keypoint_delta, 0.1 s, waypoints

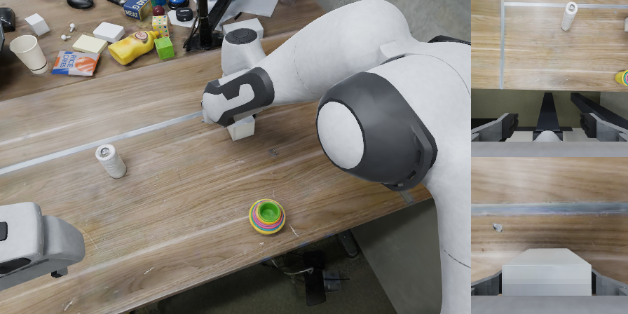R 10 709 562, -1 100 0, 93 1 36, 78. L -289 452 76, 2 100 -3, 93 -1 36, 78. Camera 752, 0 85 52, 100 0 0

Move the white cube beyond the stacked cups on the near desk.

R501421496498500498507499500
